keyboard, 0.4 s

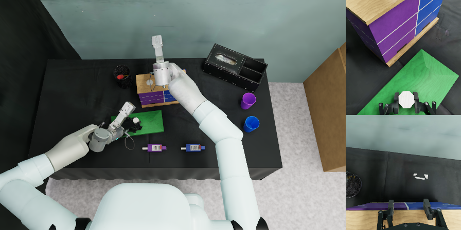R -61 1008 627, -6 82 57, 99 -1 13, 55. L -183 1121 415, 43 71 56, 79 0 -61, 26. Camera 1177, -1 93 37, 100 1 0

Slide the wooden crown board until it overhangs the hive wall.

R> d2 s10 L> x26
